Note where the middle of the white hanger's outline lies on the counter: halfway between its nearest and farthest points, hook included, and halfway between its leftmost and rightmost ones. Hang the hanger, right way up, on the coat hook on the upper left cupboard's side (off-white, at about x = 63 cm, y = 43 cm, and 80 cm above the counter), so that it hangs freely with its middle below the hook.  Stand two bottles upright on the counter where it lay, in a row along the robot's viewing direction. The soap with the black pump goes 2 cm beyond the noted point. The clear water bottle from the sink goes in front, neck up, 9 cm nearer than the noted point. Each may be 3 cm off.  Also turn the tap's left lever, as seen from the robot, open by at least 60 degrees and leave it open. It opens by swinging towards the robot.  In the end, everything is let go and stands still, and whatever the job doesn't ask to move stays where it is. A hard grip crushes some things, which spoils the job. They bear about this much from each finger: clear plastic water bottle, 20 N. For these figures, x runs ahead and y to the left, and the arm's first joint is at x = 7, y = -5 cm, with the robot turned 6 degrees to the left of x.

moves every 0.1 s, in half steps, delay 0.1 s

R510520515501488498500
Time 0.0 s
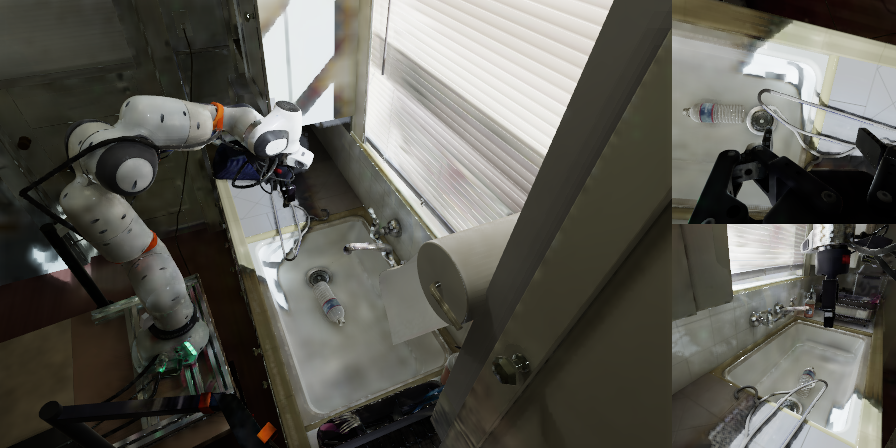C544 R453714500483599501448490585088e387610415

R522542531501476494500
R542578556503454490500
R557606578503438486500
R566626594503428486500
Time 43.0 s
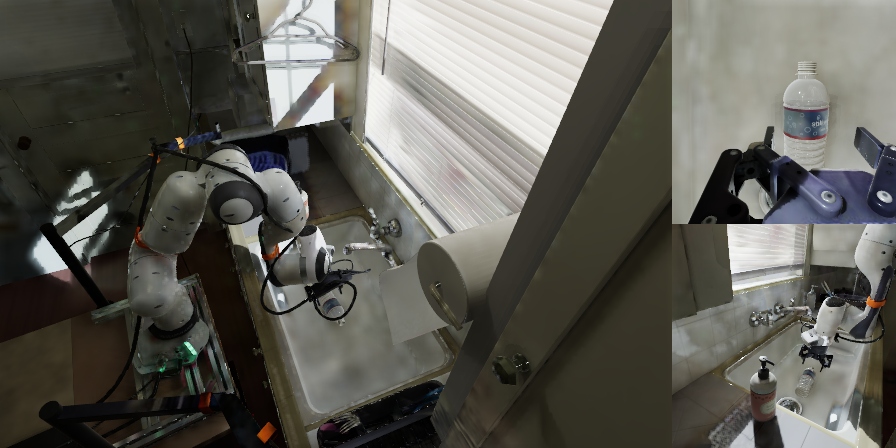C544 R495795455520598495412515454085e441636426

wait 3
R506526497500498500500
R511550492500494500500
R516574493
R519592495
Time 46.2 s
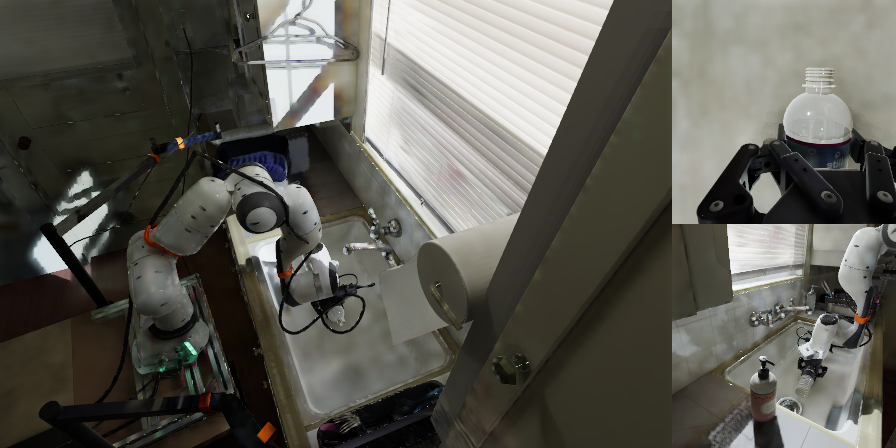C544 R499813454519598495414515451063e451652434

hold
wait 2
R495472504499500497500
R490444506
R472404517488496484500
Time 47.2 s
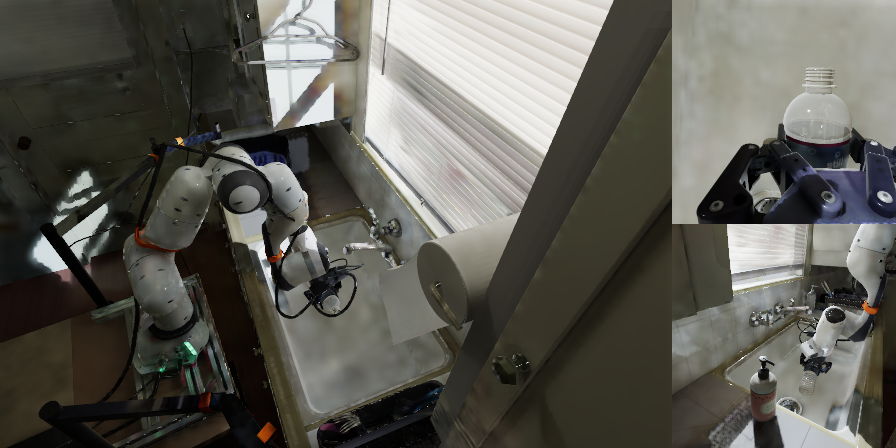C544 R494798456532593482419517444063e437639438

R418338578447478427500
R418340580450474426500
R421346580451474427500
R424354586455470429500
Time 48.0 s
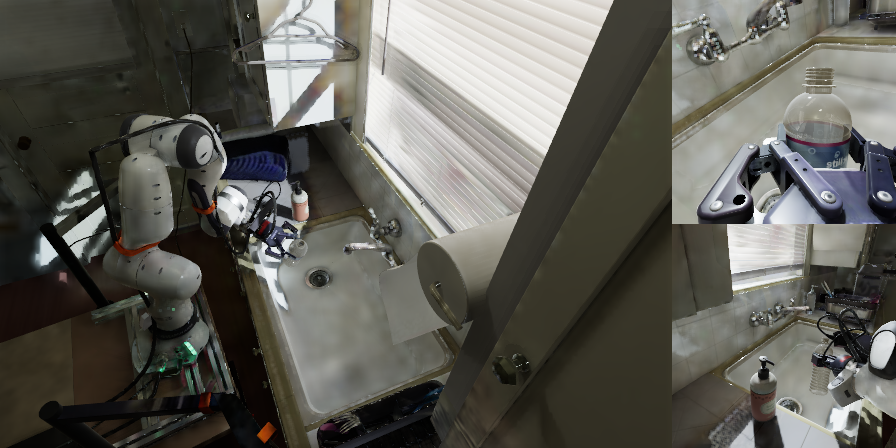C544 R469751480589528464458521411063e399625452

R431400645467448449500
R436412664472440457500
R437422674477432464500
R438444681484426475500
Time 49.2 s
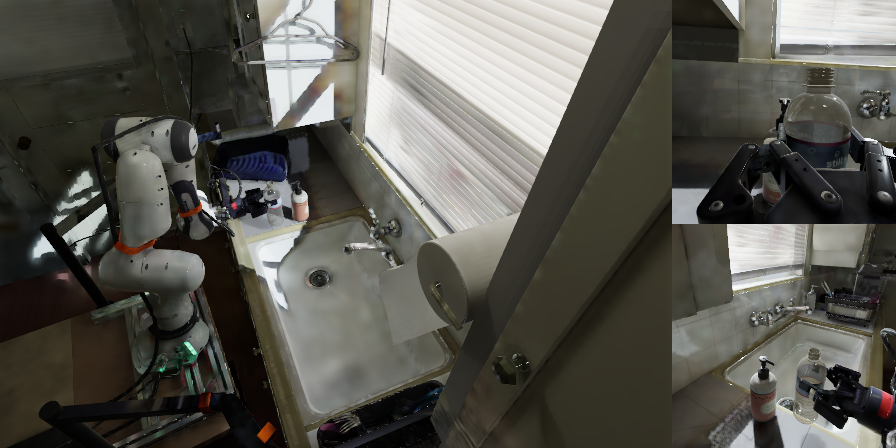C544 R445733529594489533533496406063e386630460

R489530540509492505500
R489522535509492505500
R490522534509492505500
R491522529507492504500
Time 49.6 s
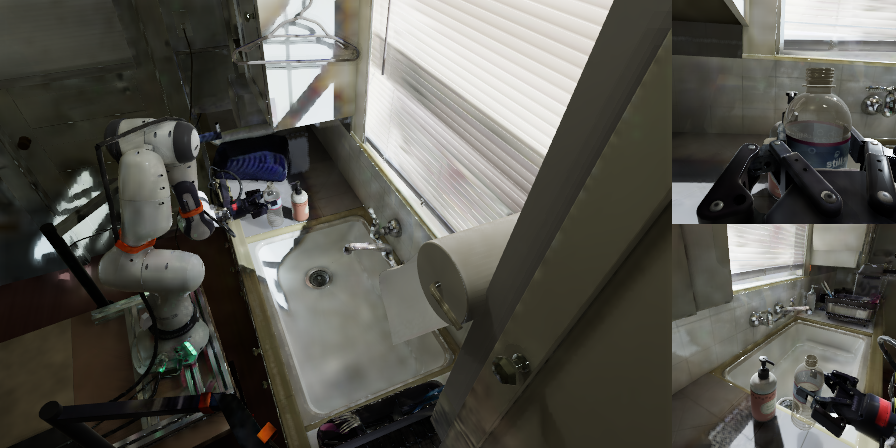C544 R444735531593489534534497406063e386632463

R494520519504496505500
R499514511
R503506504
R504500500
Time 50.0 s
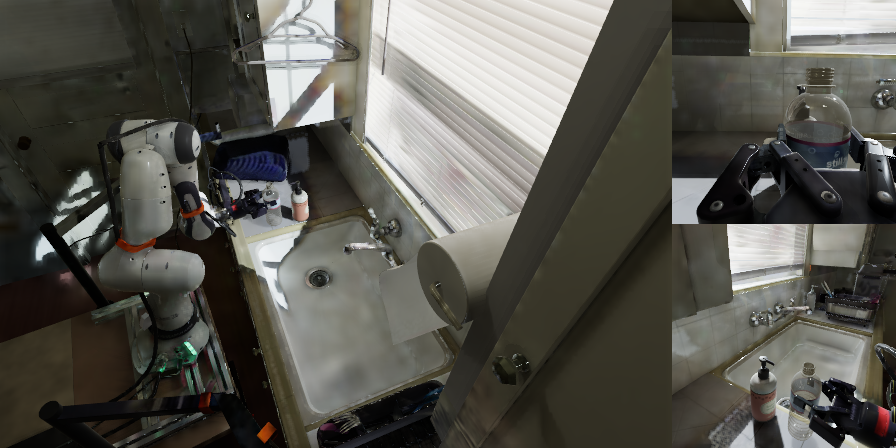C544 R443738535593490536536500407063e385634465

R504496497
R502496497
R499496497
R499496497
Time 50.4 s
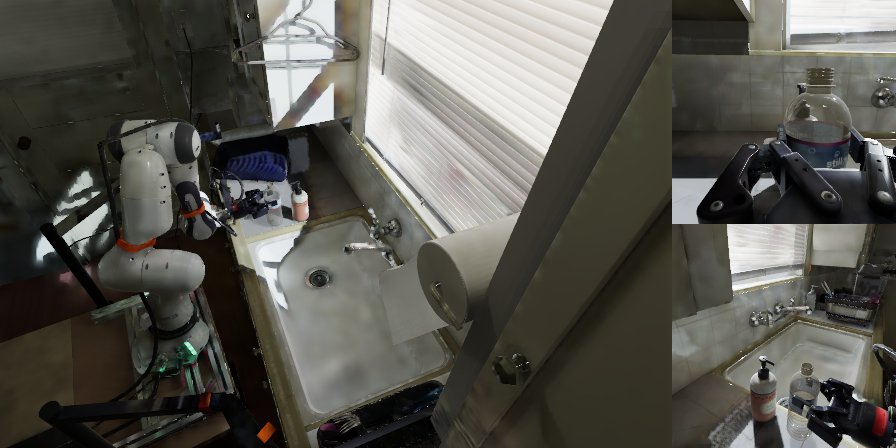C544 R443738535593490536536500407063e385634465

R499496497
R499496497
R499496497
R499496497
R499496497
R499496497
R499496497
R499498497
R500498496
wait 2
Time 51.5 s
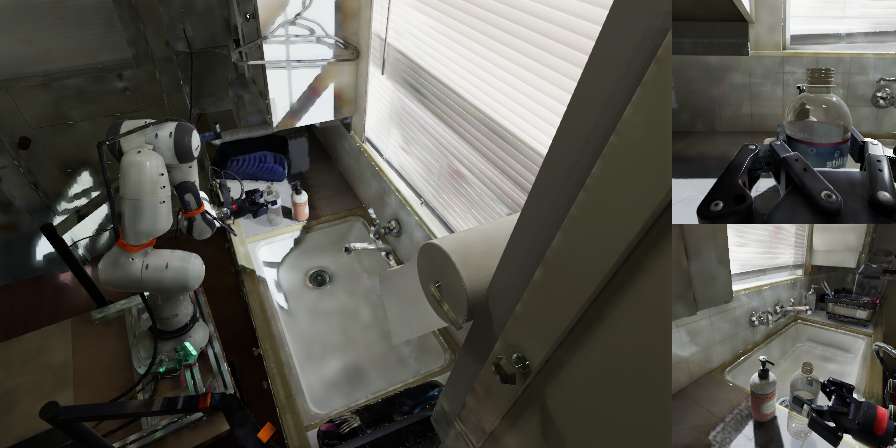C544 R443738534593490536536500407063e385634465

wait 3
R499506502
R499512502
R499512502
R499518502
R499524502
R499524502
R499528502
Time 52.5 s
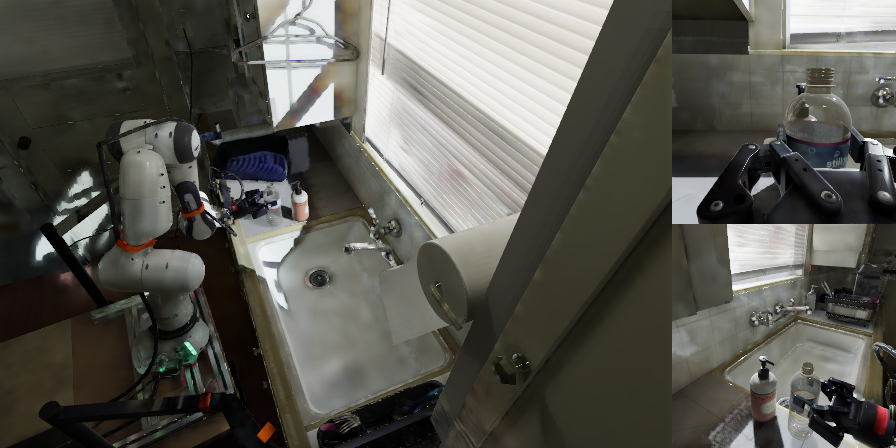C544 R443739534593491536536500407063e385634465

R501530503
R500528504
R502528505
R501530507
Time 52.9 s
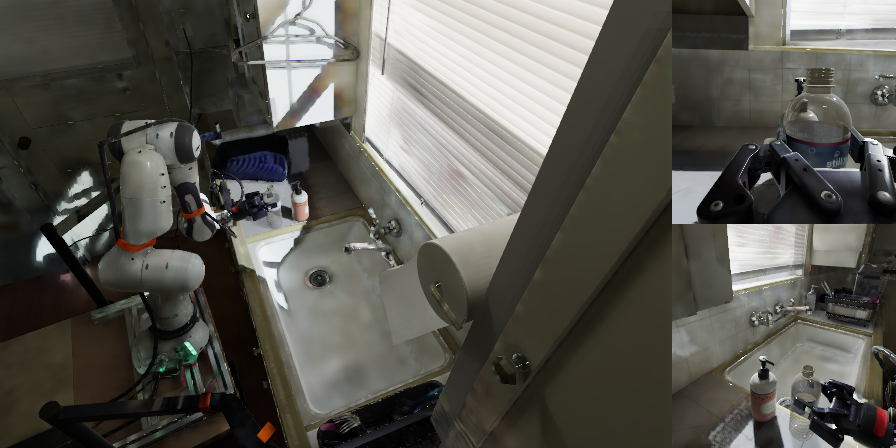C544 R443741533593491536536498407063e385635466

R500528509
R500500500500500500500
hold
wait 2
R500500500500500500522
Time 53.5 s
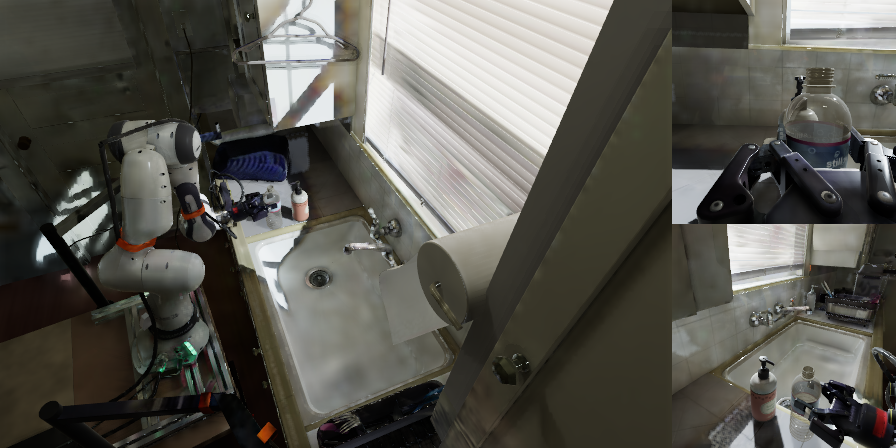C544 R443741533593491536536498407063e385635466

R500500500500500500522
R500500500500500500520
R500500500500500500511
hold
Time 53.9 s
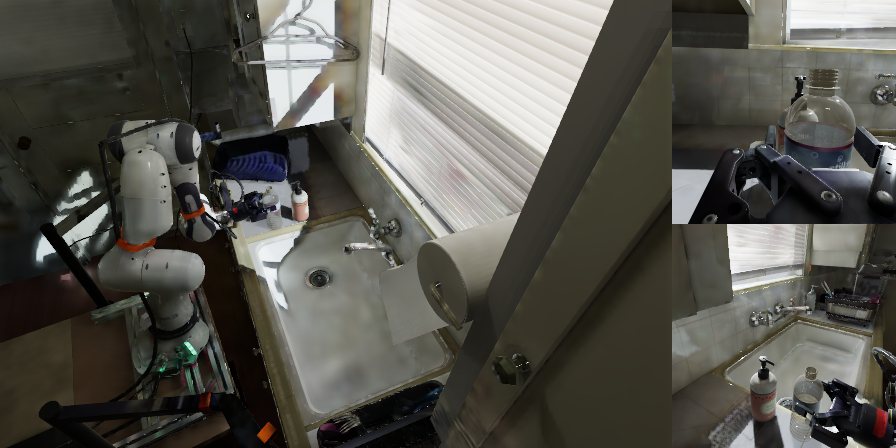C544 R443741533593491536536498407084e385635466

hold
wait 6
R475494491
R451486482
R420472467498502499500
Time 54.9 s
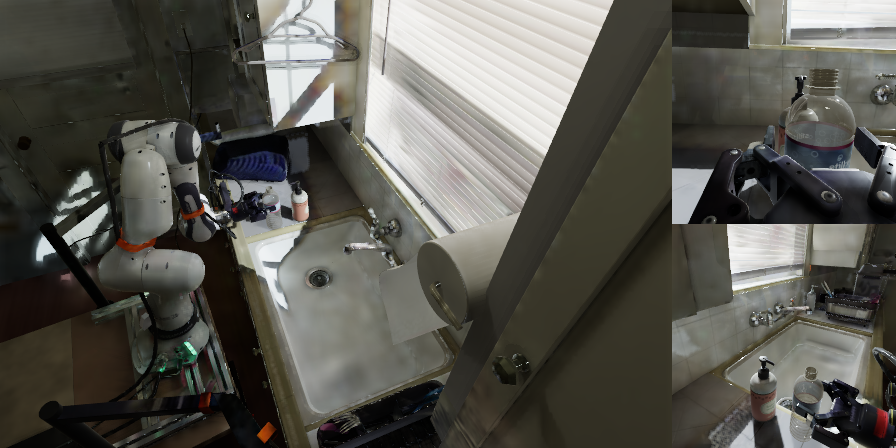C544 R442741533593492537537498407085e385634465

R398458457497504496500
R399416455478512486500
R408382456461520476500
R442348456448534473500
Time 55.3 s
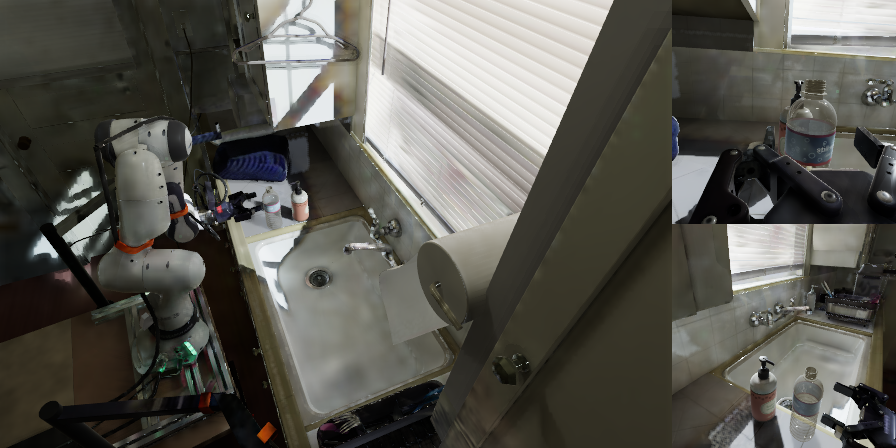C544 R427734528594492534533489406085e380629459

R471328454441544474500
R524334449453554490500
R565346445465560501500
R610382447490562517460
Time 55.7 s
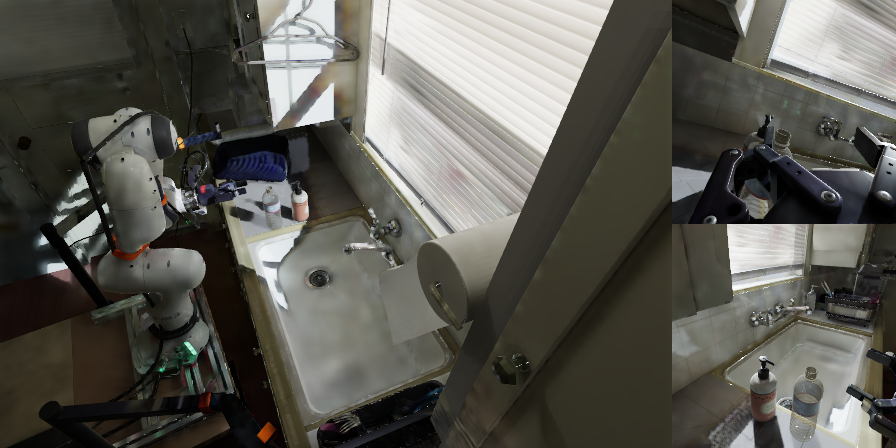C544 R424713522598489518514465407085e378621448

R641414448509560528460
R663454454529556539460
R671482460540552543460
R673500466551546544460
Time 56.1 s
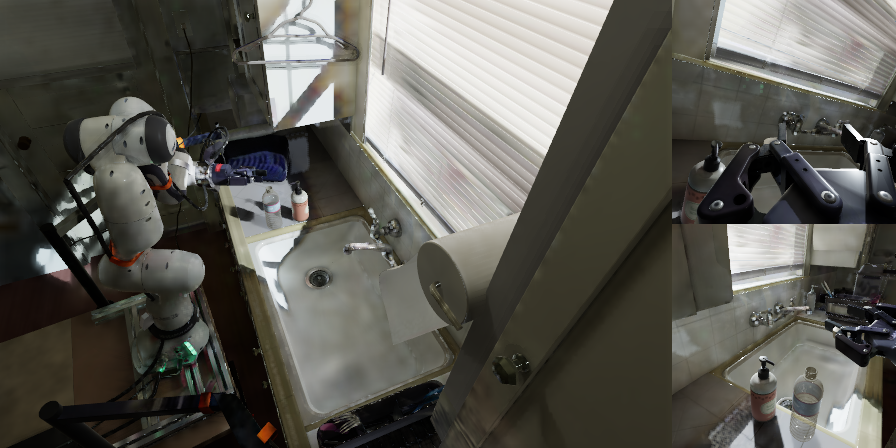C544 R448699514599505487489472405053e385615435

R668512470556544543460
R663522474563542542460
R661528478569540541469
R661534482572540540479
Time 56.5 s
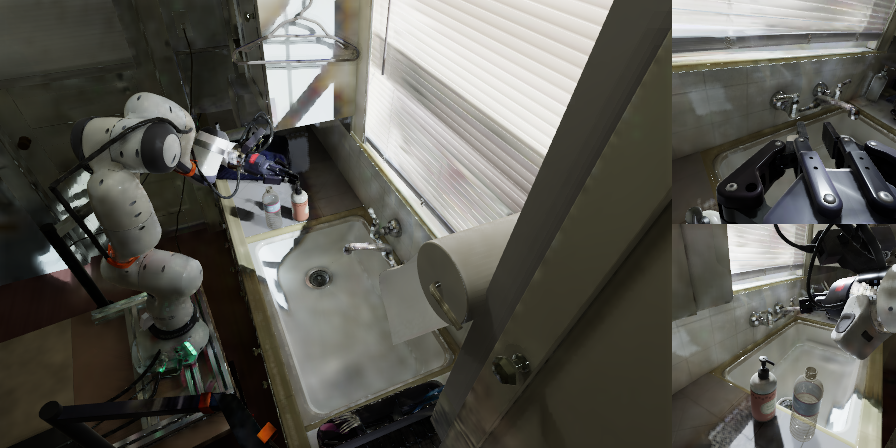C544 R471700509592529475476492403019e390613429

R663536483574538539489
R664540486574538539500
R664544489575538537500
R667548492574538536500
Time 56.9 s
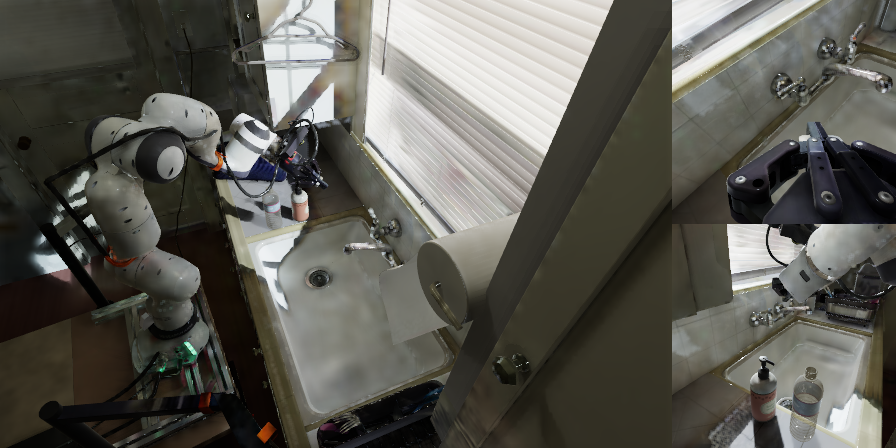C544 R495704505578558476458520411003e396613425

R669554496574538536500
R671560502570534535496
R673564505568532534514
R654560508558526528500
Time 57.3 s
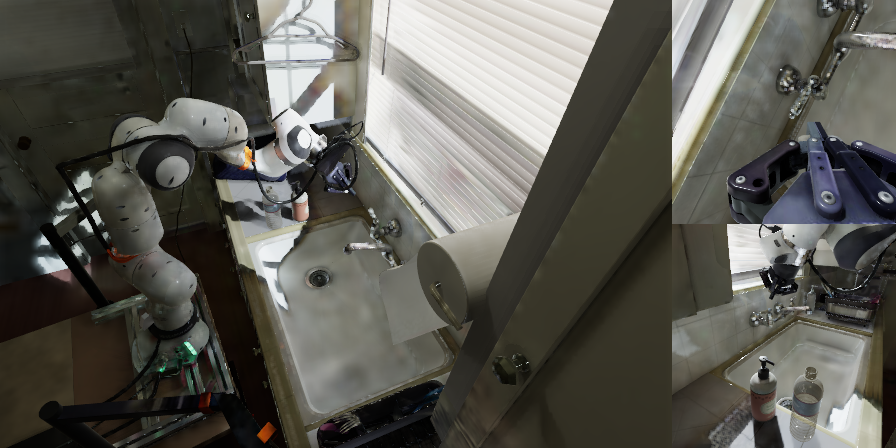C544 R518709501561579492438541433002e404615426

R634556511546522524500
R590546516526514515492
R552536522513508510486
R524530527504504505488
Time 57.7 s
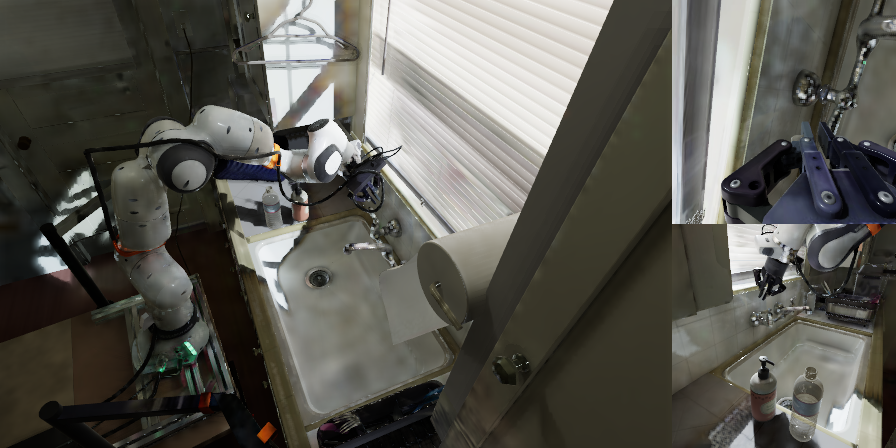C544 R536714499552585506427548452005e413619430

R511524525
R511522518
R512522511
R513522510
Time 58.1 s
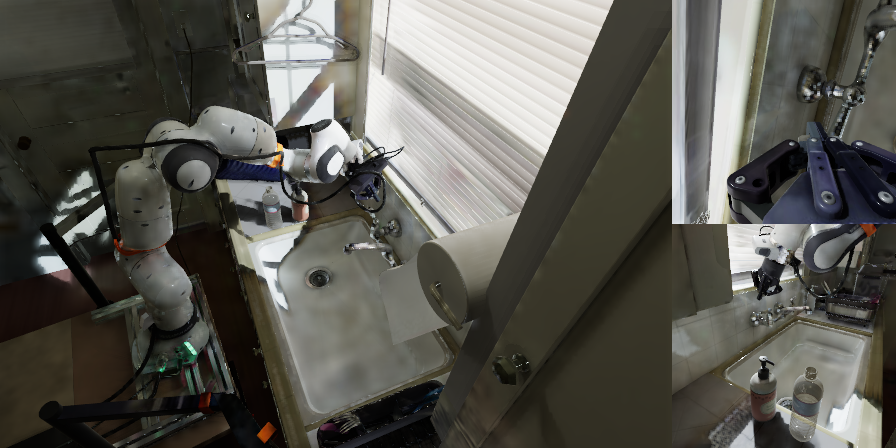C544 R536715502552585507427549452003e415620432

R510518506
R508510502
R503502499
R499496497
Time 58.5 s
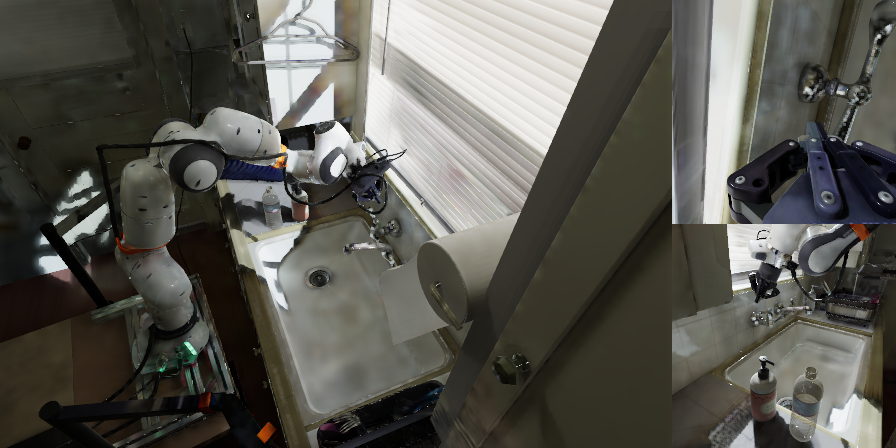C544 R538718503551586507426548452003e417622433

R496494495
R494496494
R494498494
R493498496
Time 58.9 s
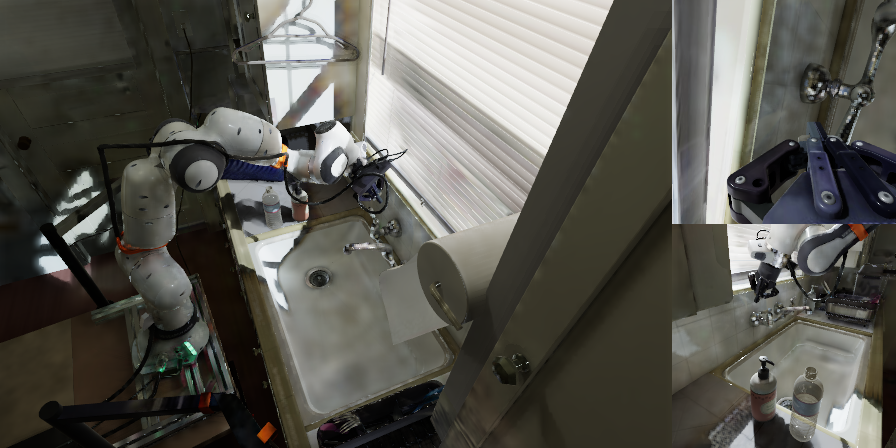C544 R539717503551586507426548453003e417622434

R493496496
R493496496
R495496497
R495496497
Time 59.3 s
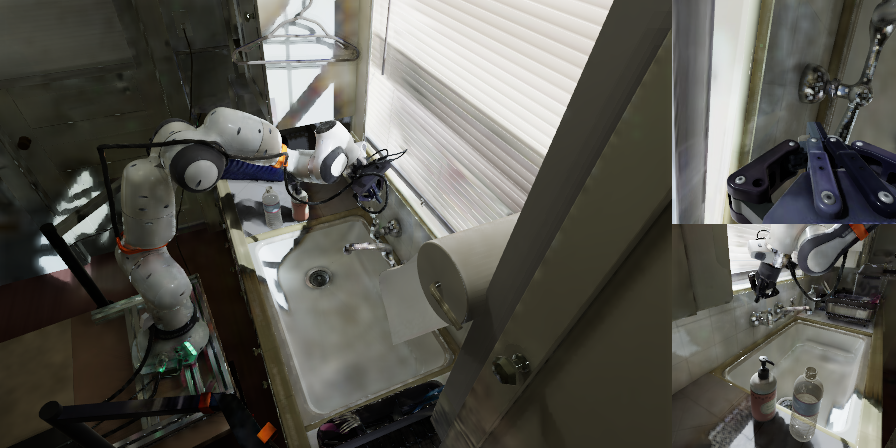C544 R538717503551586506426548453003e417622434

R495498497
R497500498
R497502498
R497504498
